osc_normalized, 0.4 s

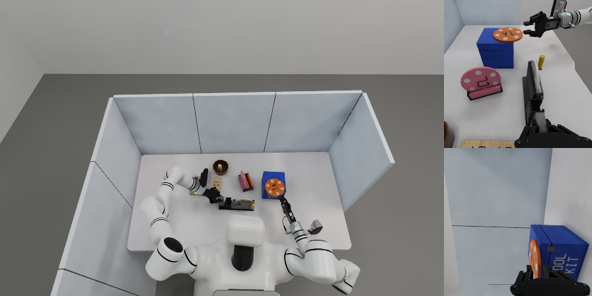R 371 -233 123, 95 30 -4, -2 -6 -100, 25. L 384 86 88, -2 -66 -75, -100 3 0, 16. Camera -181 45 1381, 57 3 -82, 2 -100 -2

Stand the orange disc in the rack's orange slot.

[0.004, 0.004, -0.054, 0.069, -0.018, -0.023, 0.17, 0.000, 0.000, 0.000, 0.000, 0.000, 0.000, 1.00]
